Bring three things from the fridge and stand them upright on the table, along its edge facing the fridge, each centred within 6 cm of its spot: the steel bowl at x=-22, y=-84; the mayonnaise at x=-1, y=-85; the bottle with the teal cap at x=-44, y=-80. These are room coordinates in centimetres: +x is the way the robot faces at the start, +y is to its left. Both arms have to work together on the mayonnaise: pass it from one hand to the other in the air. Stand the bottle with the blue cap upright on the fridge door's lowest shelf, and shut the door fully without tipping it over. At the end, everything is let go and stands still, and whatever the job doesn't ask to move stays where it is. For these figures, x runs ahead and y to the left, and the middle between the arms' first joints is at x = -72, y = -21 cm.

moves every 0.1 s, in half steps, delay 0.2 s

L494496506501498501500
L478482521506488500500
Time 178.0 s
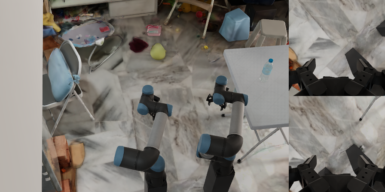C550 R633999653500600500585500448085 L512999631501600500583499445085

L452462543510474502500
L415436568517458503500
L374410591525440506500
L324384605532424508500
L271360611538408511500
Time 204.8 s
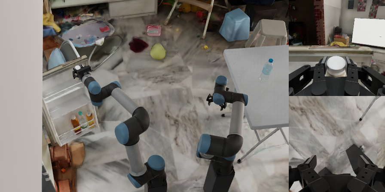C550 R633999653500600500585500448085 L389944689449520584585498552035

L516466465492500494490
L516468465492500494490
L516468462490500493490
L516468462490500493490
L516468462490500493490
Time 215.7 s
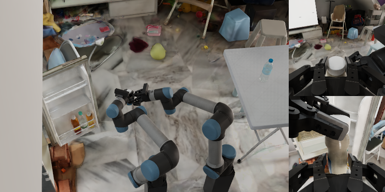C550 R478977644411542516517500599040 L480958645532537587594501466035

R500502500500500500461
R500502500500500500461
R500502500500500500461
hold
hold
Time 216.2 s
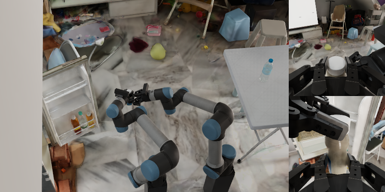C550 R478978644411542516517500599039 L480958645532537587594501466035

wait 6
L500498500500500500523
L500498500500500500523
L500498500500500500523
L500498500500500500523
L500498500500500500518
hold
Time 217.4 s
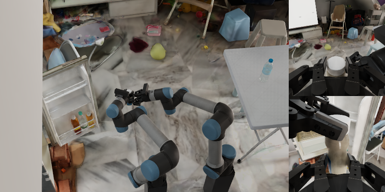C550 R478978643411542516517500599039 L480958645532537587594501466055

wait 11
R505500520499506499490
R522506578497520497490
R553516665496542496490
R602528768493568493490
R595524738494560494490
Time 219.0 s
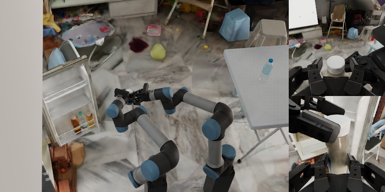C550 R480978648412543519522500598039 L480958645532537587594500466057

R652532812493582493490
R625524737494564494490
R700532813493588493490
R665524741494568494490
R629518681496552496490
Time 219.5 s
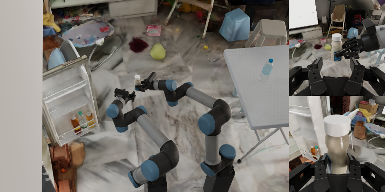C550 R497982689426547548555502584039 L480958645532537587594500466057

R710526742496574496490
R672520687497560497490
R643516651497548497490
R746522713497576497490
R703518668499562499490
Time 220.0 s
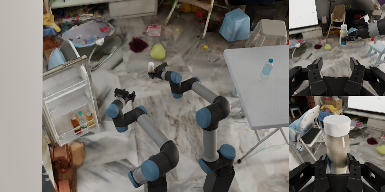C550 R525986724449550570581502558039 L480958645532537587594500466057

R668514635499552499490
R782520684499580499490
R730516645499564499490
R691512616499552499490
R807518646500580500490
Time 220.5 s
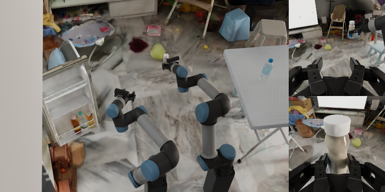C550 R558989749475551583596501528039 L480958645532537587594501466057

R749514613500564500490
R705512586500552500490
R819516601501580499490
R757512575501564499490
R710510557501552499490
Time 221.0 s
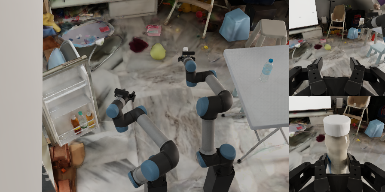C550 R590991764500551586600501499039 L480958645532537587594501466057

R814512556503576497490
R751508539503560497490
R705506528503548497490
R795508516506570497490
R735506508504556499490
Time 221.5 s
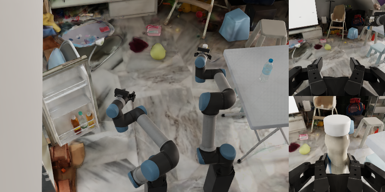C550 R633992774532549581593500464039 L480958645532537587594501466057

R833506489507580496490
R765504484506564497490
R816504460509576495490
R740504464506558494490
R761502446506564494490
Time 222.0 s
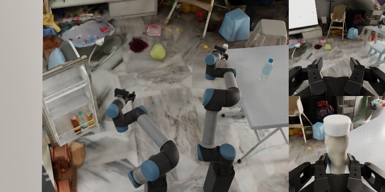C550 R675993773559546567575500434039 L480958645532537587594501466057

R747502437506562494490
R709500441506552494490
R649500454504538496490
R593500469503524497490
R550500483501512499490
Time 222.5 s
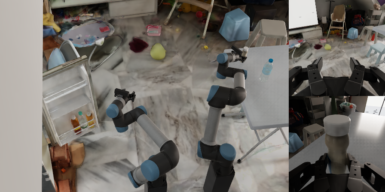C550 R708993765576542549554501416039 L480958645532537587594501466057

R524500491500506500490
R513500496
R507500499
R504500499
hold
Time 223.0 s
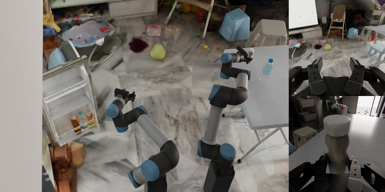C550 R712993764578542546550501414039 L480958645532537587594501466057

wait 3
R499504501
R499508501
R499518501503500500490
R499526499
R499530499
R499532499
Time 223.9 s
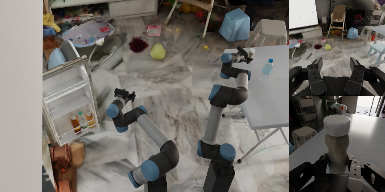C550 R713995764578542546550501413039 L480958645532537587594501466057

R499530499
R499526499
R499522499
R499518499
R497516500
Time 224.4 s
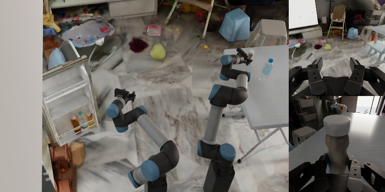C550 R713998764578541546550502413039 L480958645532537587594501466057

R497512500
R499510501501500501540
R499506499501500501540
R499504499501500501540
R499502499500500500540
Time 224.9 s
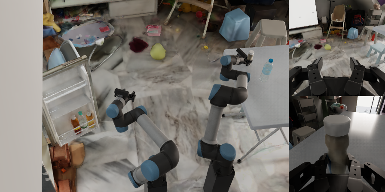C550 R713999764578541546550502413039 L480958645532537587594501466057

R499500499500500500540
R499500499500500500531
R496498498500500500517
R494496497500500500506
R487492493500500500506
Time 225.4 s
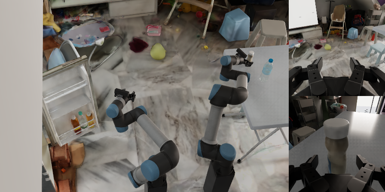C550 R713999764578541546550503413080 L480958645532537587594501466057

R480486488
R475480485
R469476482
R466474482
R465474481
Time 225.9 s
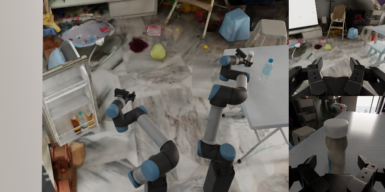C550 R711998762578542546550503413085 L480958645532537587594501466057

R465472481
R465472481
R465472481
R465472481
R472478485
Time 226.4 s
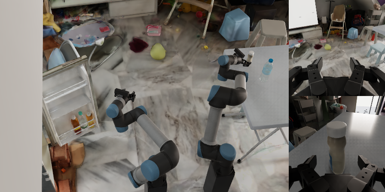C550 R706995760578542546550503413085 L480958645532537587594501466057

R480484488
R487488493
R492492494
R494492497
R494494497
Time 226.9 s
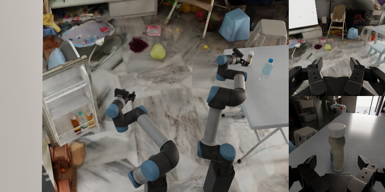C550 R704993759578542546550503413085 L480958645532537587594501466057

R494494497
R496496498
hold
hold
hold
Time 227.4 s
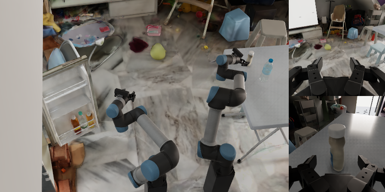C550 R703992758578541546550503413085 L480958645532537587594501466057

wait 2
R506488475499502499500
R515454408499510496500
R524418319500520492500
R527392239502528487500
R523410273502524487500
R518418258502526487500
R511440298502522490500
